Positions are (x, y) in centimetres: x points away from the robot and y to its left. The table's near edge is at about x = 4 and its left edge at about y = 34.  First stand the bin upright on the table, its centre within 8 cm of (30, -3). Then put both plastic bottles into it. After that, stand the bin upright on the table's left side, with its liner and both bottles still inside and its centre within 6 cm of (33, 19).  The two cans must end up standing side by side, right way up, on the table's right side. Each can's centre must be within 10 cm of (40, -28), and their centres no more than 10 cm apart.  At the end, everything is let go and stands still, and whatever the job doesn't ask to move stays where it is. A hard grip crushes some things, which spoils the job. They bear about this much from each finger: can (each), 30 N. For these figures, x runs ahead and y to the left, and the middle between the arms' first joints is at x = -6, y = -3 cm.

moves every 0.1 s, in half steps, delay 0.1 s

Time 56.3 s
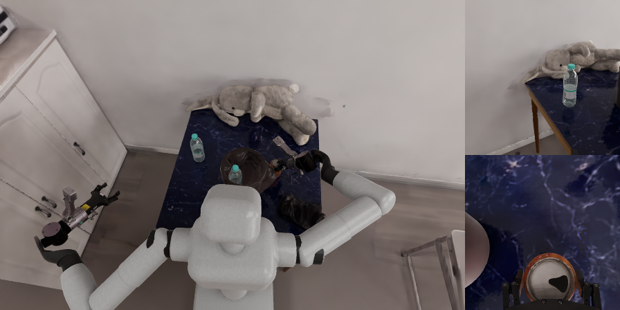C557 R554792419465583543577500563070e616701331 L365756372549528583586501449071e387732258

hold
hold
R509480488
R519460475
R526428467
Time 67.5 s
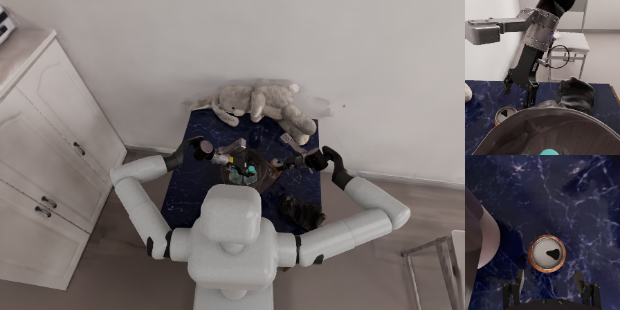C557 R560777413465583543577500563070e621698319 L521762397584554496495500400048e398711360

hold
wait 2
L488478501
L476456501
L476430505502500500520
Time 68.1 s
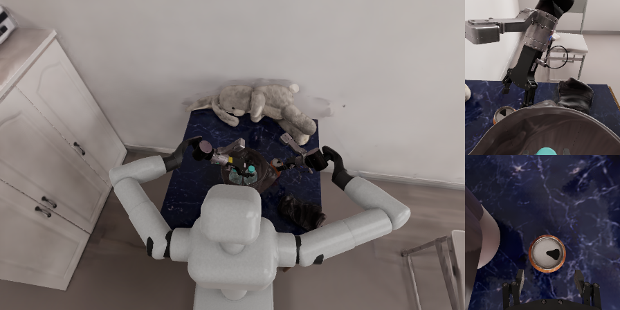C557 R560777413465583543577500563070e621698319 L520760396584554495495499400050e397710359

L484420503502500500520
L478418503502500500514
L468422504
L478452505
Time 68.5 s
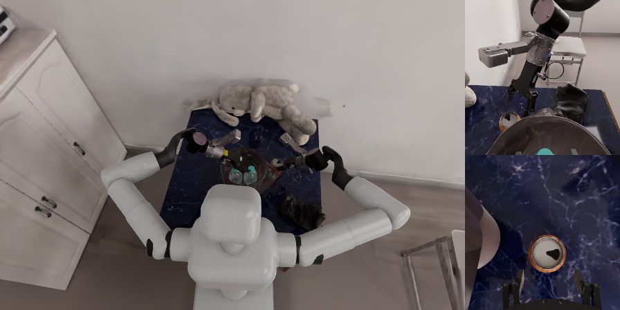C557 R560777413465583543577500563070e621698319 L515746396584554495495499400070e394705356

L494480504
hold
hold
L489500471502510504500e492494490
L462510410505526514500e473484471
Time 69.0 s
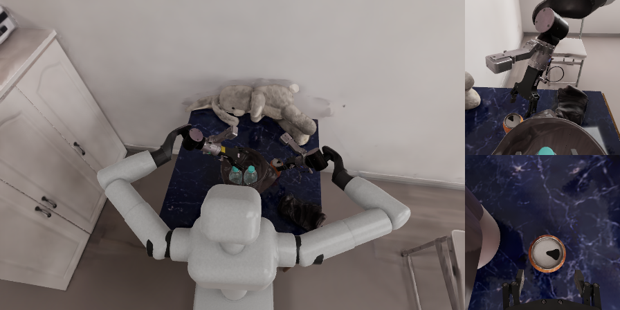C557 R560777413465583543577500563070e621698319 L513742396584555495494500400070e392703353

L437518365505536522500e458480452
L442514385503528518500e464484458
L471504447500512508500e483492479
L492502490
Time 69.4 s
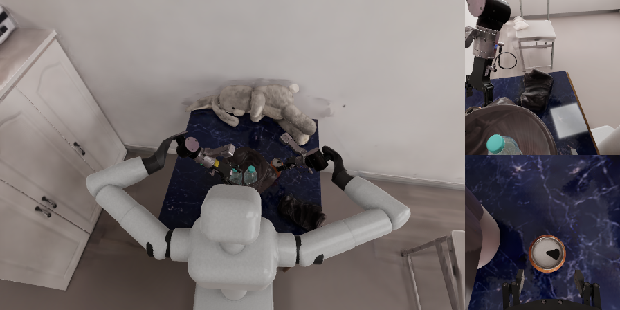C557 R560777413465583543577500563070e621698319 L503745375574564480475500403070e386700347

hold
hold
hold
L510526498502500500471
L520552493502500500471
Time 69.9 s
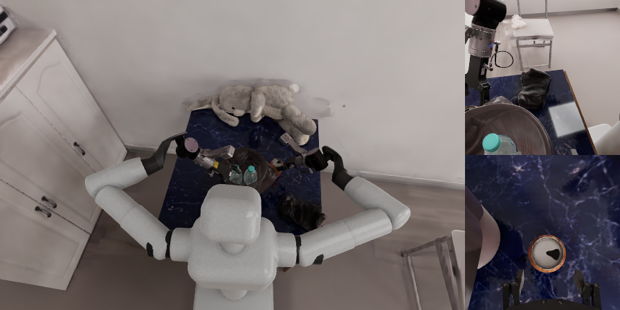C557 R560777413465583543577500563070e621698319 L503746374574564480474500403065e386700347

L515544485498502500480
L511532487
L512532495
L510530494
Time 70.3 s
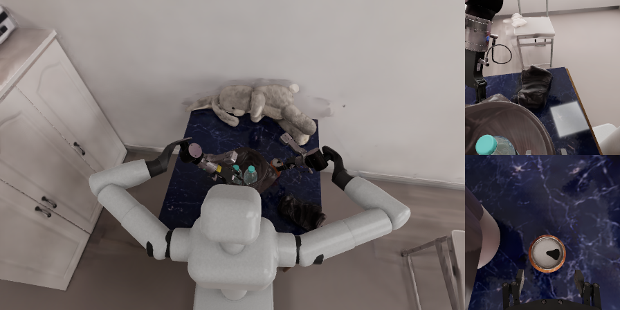C557 R560777413465583543577500563070e621698319 L506753373574564481474501403041e387702349

L508520494
L504508496500500500460
L502504498500500500460
L500502498500500500471
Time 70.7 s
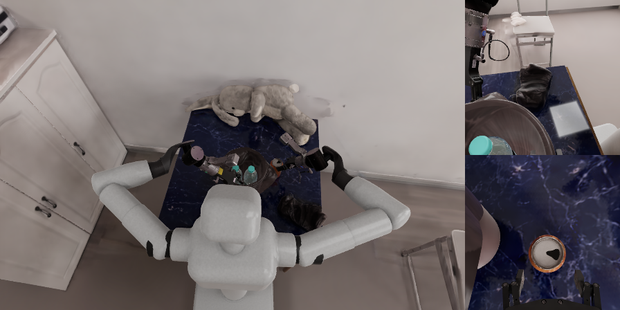C557 R560777413465583543577500563070e621698319 L507756373574564480474500403020e388703350

L500502500500500500489
L500500500500500500489
L500500500500500500489
L500486500
L500472500
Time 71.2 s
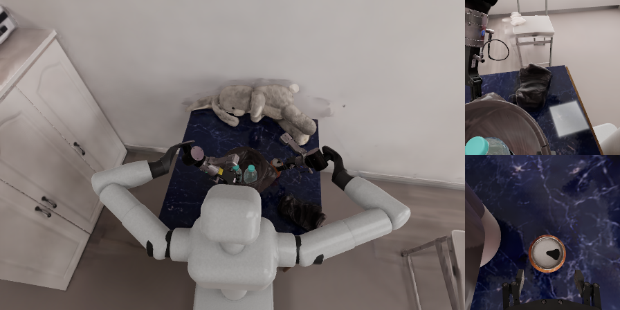C557 R560777413465583543577500563070e621698319 L507756373574564480474500403012e388703350

L502454500
L504442502
L502460502
L502482504
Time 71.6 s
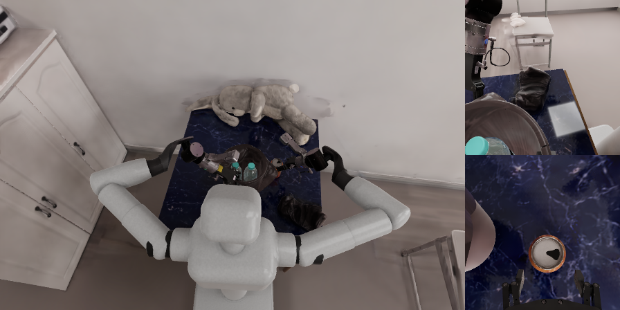C557 R560777413465583543577500563070e621698319 L507750372574565480474499403012e388701349

L500494502
L500494502
L502494502
L502494502
L502494502
L500496502
hold
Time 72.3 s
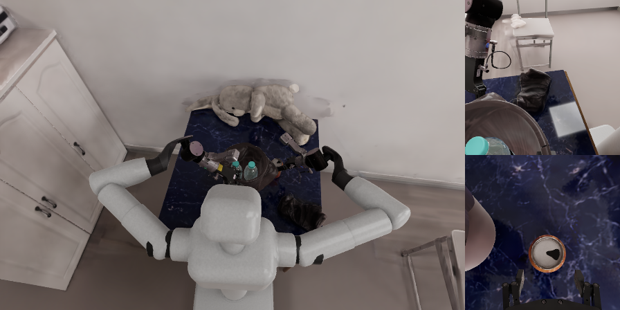C557 R560777413465583543577500563070e621698319 L507748372574564480474500403012e387700349

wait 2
L492500504500498500490e494500494
L471500513502490502490e479502477
L441504525502480504490e460506450
L413506530502472504490e444510425
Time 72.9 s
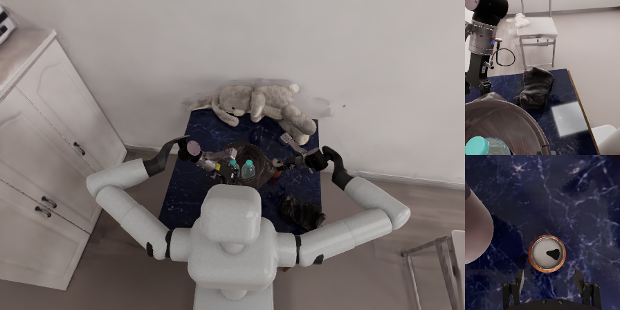C557 R560777413465583543577500563070e621698319 L503748374574565484478501402012e385701345

L395508529502466504490e439516403
L385508524502462502490e440522385
L385506514500460500490e448530374
L390506505498460500490e460536370
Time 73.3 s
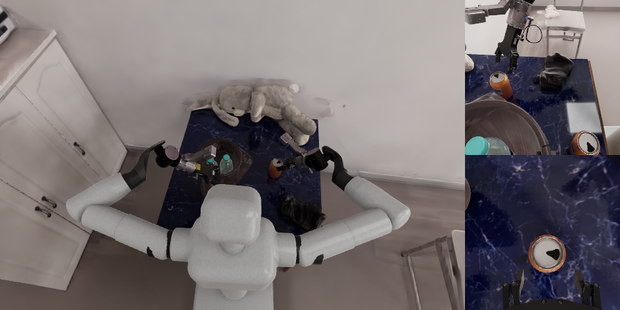C557 R560777413465583543577500563070e621698319 L482749380575567503503502400012e374704326

L402508497500462498490e474540373
L417508488500466496490e486542381
L435510483498470496490e497538400
L455504486498478494490e502532426
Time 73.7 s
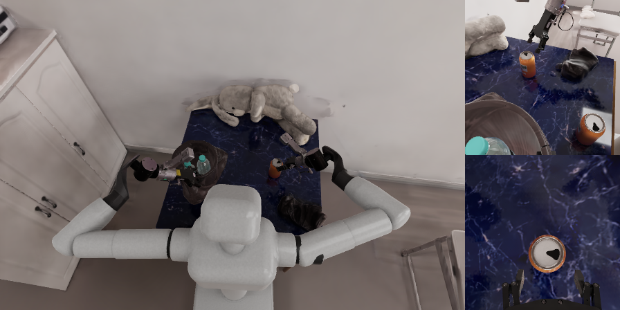C557 R560777413465583543577500563070e621698319 L463750380572566522528501404012e369712302

L476502491500488496490e504520456
L492504494e501508482
L500504496
L502504496
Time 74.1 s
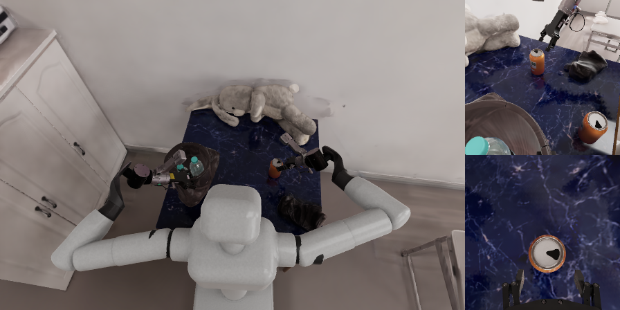C557 R560777413465583543577500563070e621698319 L458750379572564527536500407012e369715293

L502502496
L502502498
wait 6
L502518498
L502536498
L502534496
L500522498
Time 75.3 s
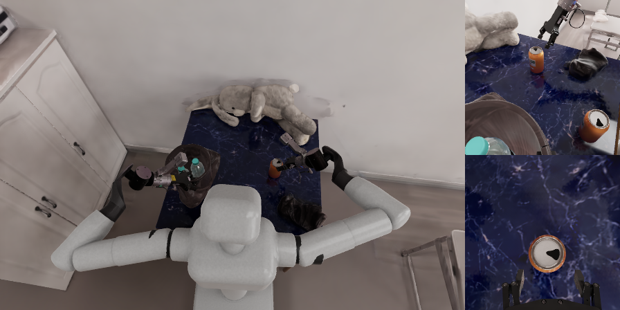C557 R560777413465583543577500563070e621698319 L459755378572564527535500406012e369715293

L500510498498500500530
L498506500498500502530
L498504500500500502525
L498502500500498500507
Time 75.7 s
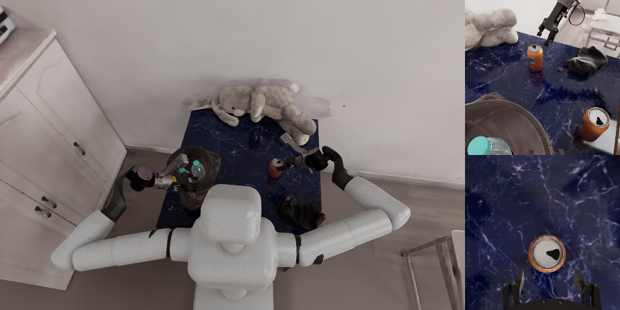C557 R560777413465583543577500563070e621698319 L459756378571565527535500406037e369715293

hold
hold
L498504498
L498476498
L500446500
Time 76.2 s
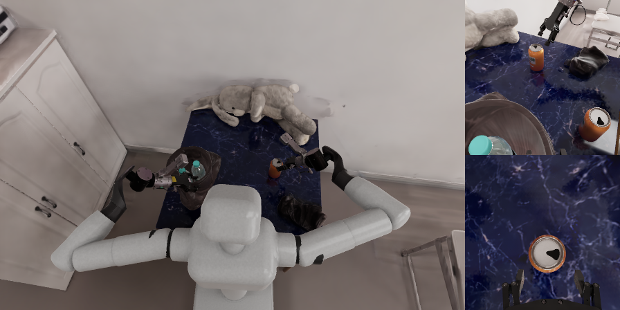C557 R560777413465583543577500563070e621698319 L459756378571565527536500407040e369715293

L478432495502500500530
L455436486502502500530
L437442487504498500520
L435446487
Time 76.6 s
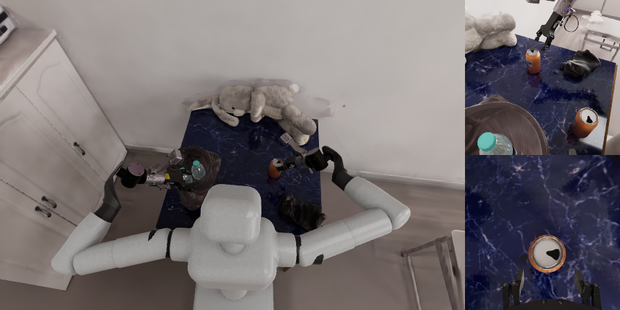C557 R560777413465583543577500563070e621698319 L453745375572565525534499406068e370717290

L433448485
L433450483
L458468492
L484488503
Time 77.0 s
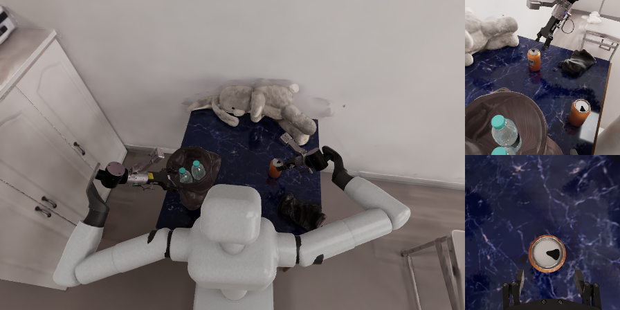C557 R560777413465583543577500563070e621698319 L441735371571565526535500406070e371720283

hold
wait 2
R480502491502494500500e500502502
R426510465504472502500e497504512
R360518423504444506500e491508524
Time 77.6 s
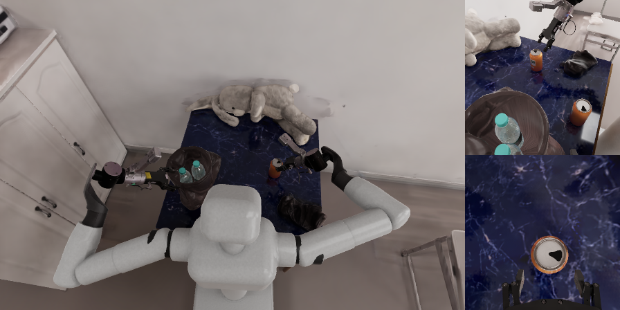C557 R556777411463583542574499567070e621699319 L440735371571565527535500406070e372721283

R312522373502424510500e488512537
R298520327503410514500e484518541
R312512295501406516500e484524541
R350502287499412516500e484524537
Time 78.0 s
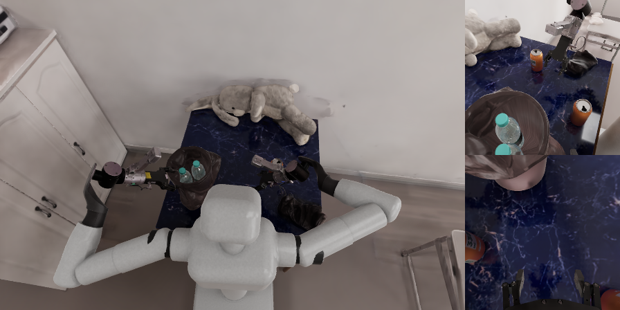C557 R521780384440578518528499596070e619701325 L440735371571565527535500406070e372721283

R393494315499428516500e485522531
R440492379500454510500e491516518
R478496449500482504500e496508508
R493498486
